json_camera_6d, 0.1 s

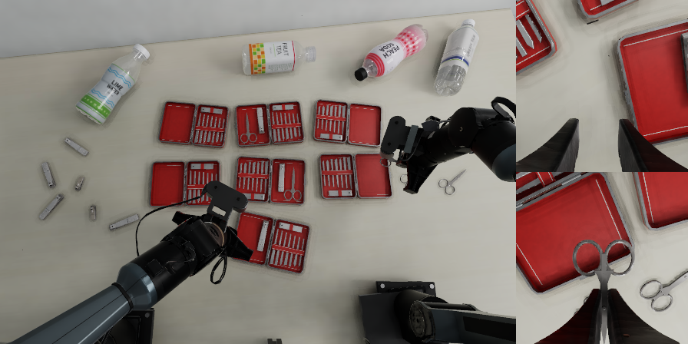R 324 -22 654, -3 19 98, 39 -90 19, 5. L -81 128 622, 4 12 99, 89 45 -10, 28. Camera 702, -1 -24 -97
{"right": {"position": [0.324, -0.022, 0.654], "rotation": [-0.919, -0.391, 0.050, 0.393, -0.900, 0.189], "gripper": 0.005}, "left": {"position": [-0.081, 0.128, 0.622], "rotation": [0.457, -0.885, 0.091, 0.888, 0.449, -0.096], "gripper": 0.028}}

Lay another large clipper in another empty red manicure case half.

{"right": {"position": [0.287, -0.001, 0.648], "rotation": [-0.979, -0.203, 0.022, 0.202, -0.953, 0.226], "gripper": 0.000}, "left": {"position": [-0.109, 0.127, 0.624], "rotation": [0.525, -0.847, 0.083, 0.850, 0.515, -0.113], "gripper": 0.027}}
